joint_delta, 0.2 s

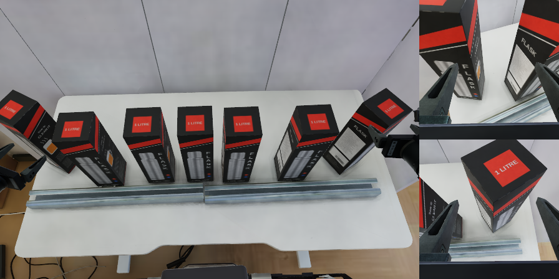R joints -27 87 -57 2 22 -13, 355 -446 313, 88 -3 -47, -4 -100 0, 96. L joints 40 97 -45 -16 -57 30, 349 447 264, 88 -35 -32, -37 -93 -1, 97. Camera 21 -11 891, 49 0 -87, -3 -100 -1

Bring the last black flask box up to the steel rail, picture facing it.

R417528522478639412501 L528562408576453553501
